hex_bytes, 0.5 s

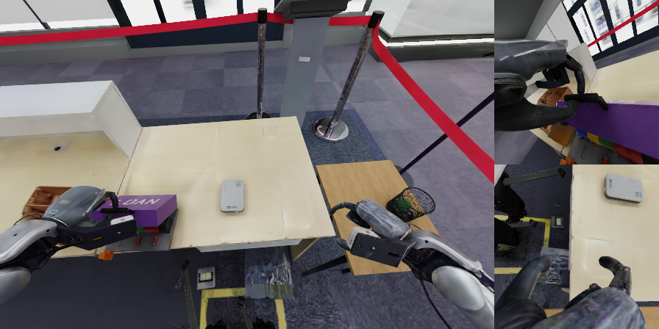R 210 467 138, -59 80 10, -7 -17 98, 60, tips 73 75 133, 62 152 132, 38 110 68, 21 117 74, -1 120 70. L -376 464 183, 0 97 24, 1 24 -97, 13, tips 54 -117 126, 41 -138 134, 17 -116 74, -1 -125 83, -22 -128 77. Camera 638, -3 82 58, 100 3 0

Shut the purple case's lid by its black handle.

800800800800800800634800800800800800800800800800800800800800800800804AC09338917FA805F13800800800800800800800800800800800800800800800
